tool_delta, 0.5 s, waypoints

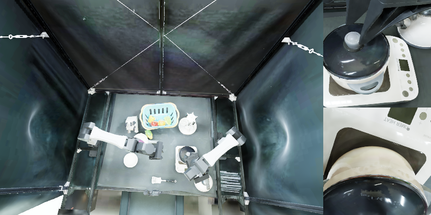R 176 1181 171, -13 96 26, -93 -2 -37, 42. L 2 1159 167, 81 57 -11, -13 0 -99, 32. Camera 1331, 0 92 39, 100 0 0

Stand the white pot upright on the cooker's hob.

R486492463495500502501 L500500500500500500499
